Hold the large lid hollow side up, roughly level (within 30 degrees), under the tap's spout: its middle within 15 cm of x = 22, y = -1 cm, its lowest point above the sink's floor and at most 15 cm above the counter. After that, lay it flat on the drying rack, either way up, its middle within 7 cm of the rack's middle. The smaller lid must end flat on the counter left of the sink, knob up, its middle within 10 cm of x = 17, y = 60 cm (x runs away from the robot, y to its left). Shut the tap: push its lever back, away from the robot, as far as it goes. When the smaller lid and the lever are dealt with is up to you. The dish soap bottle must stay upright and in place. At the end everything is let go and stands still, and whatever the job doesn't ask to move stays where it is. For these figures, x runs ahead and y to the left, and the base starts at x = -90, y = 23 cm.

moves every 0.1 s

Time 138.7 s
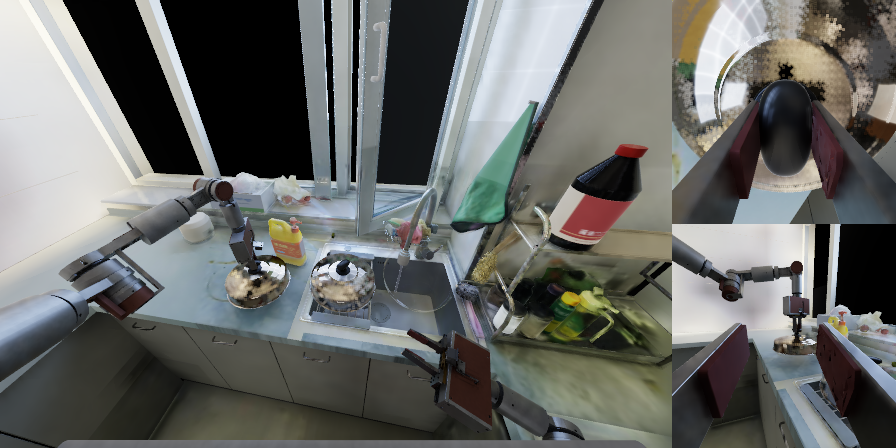C534 R534624314415478547548501587042e670626240 L418646399508600497523495403026e370580333 E500536

L493509505501500504490
L493510506501500504490e507508501
L493510506501500503490e508509501
L494509504501500503490
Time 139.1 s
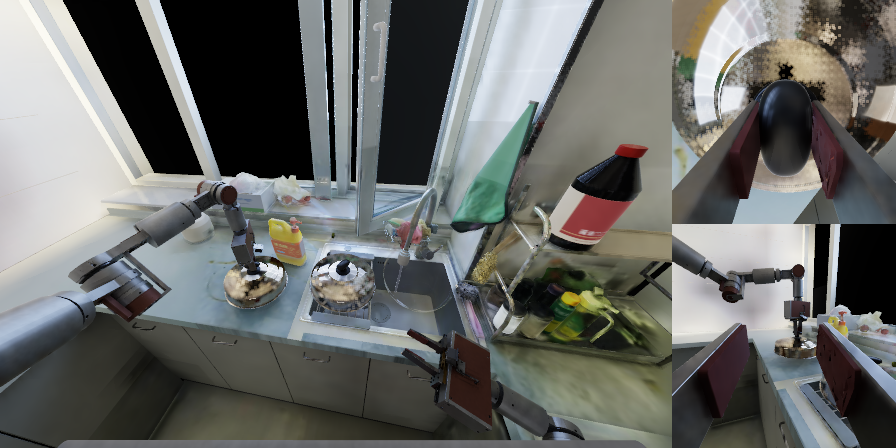C534 R534624314415478547548501587042e670626240 L416650401503600499523498403026e372582333 E500536

L496508503
L498509502
L498508502
L498507501
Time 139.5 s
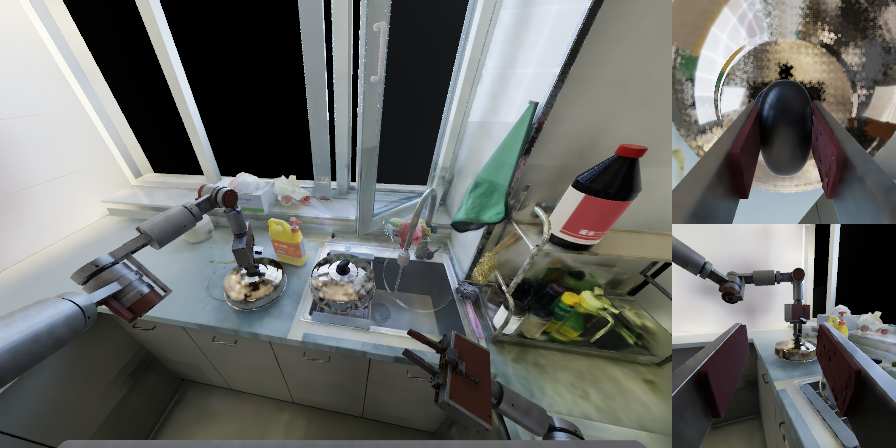C534 R534624314415478547548501587042e670626240 L414654402502600499523499403026e373583333 E500536

L499506501
L499505502e505507500
L499505501500500501490e506507500
L500505500
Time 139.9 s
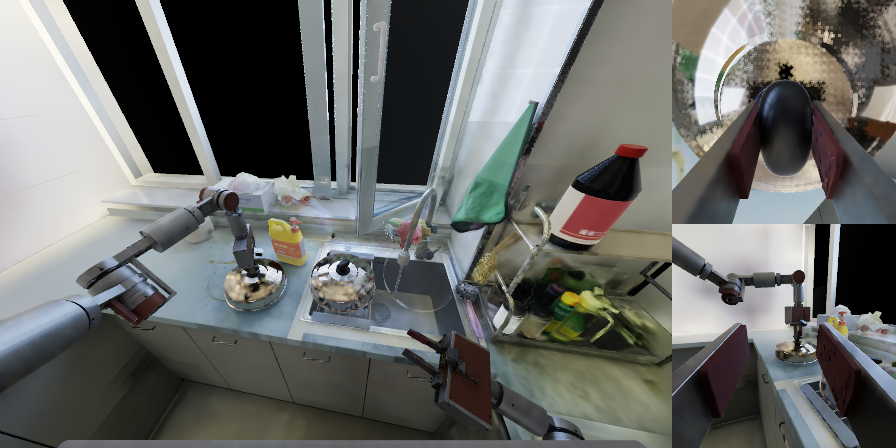C534 R534624314415478547548501587042e670626240 L414657403500600500523500403026e374585333 E500536

L500504501
L499503501
L499503500
L500503500
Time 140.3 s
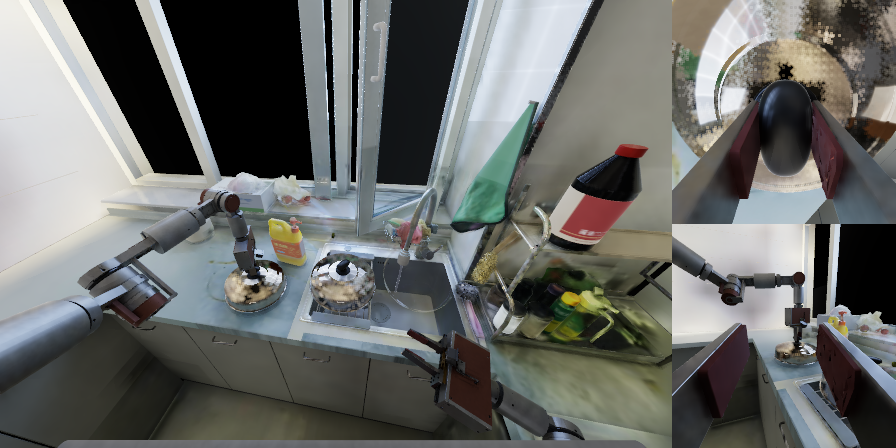C534 R534624314415478547548501587042e670626240 L414658403500600499523499403026e374586333 E500536

L500503501
L499502501
L499502500e503507499
L500502500e503507499
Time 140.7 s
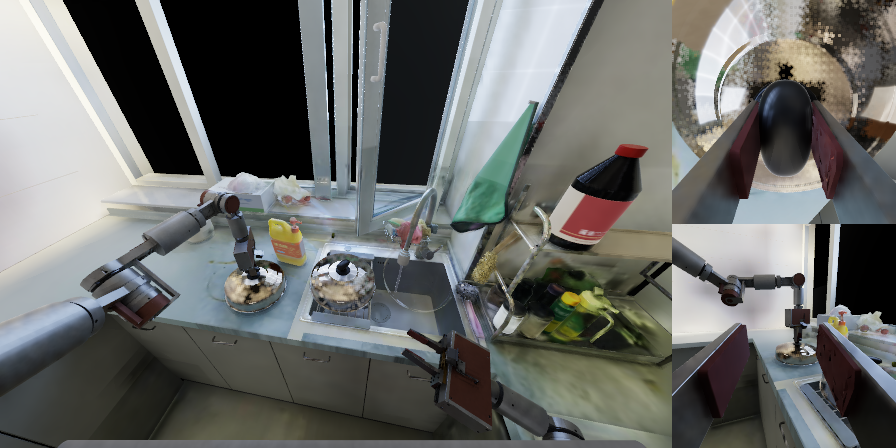C534 R534624314415478547548501587042e670626240 L413660403500600499524499403026e375587332 E500536

L500502500
L500502500
hold
L500502500
L500502500
L500502500
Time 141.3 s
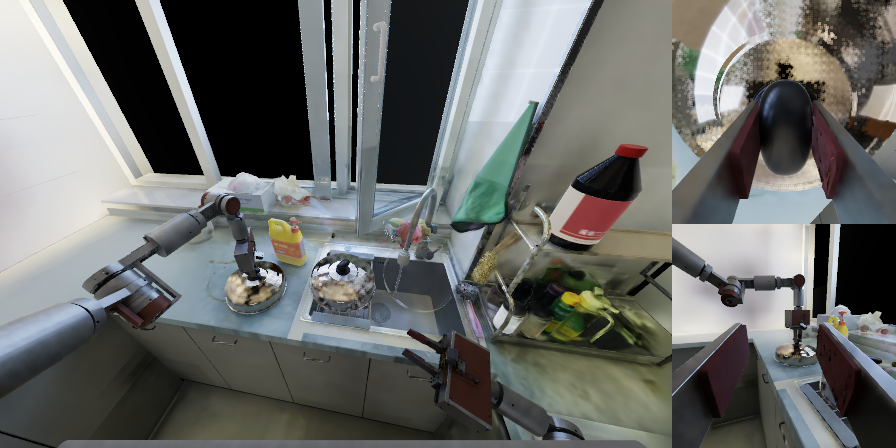C534 R534624314415478547548501587042e670626240 L413661403500600499523499403026e375588332 E500536

hold
L500502500
L500502500e503506499
Le503506499
